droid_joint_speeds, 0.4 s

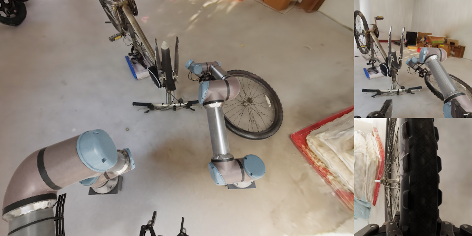R joints 96 -23 48 -79 -140 46, 734 -396 154, -28 -81 -51, 22 47 -86, 50. L joints -68 -77 79 -23 -55 7, -186 13 582, 93 -24 -30, -22 -97 10, 87. Camera -172 -5 1198, 50 -3 -87, -4 -100 1

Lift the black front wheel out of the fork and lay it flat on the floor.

[0.01, 0.05, -0.04, 0.01, -0.02, 0.03, 0.89, 0.00, 0.00, 0.00, 0.00, 0.00, 0.00, 0.00]
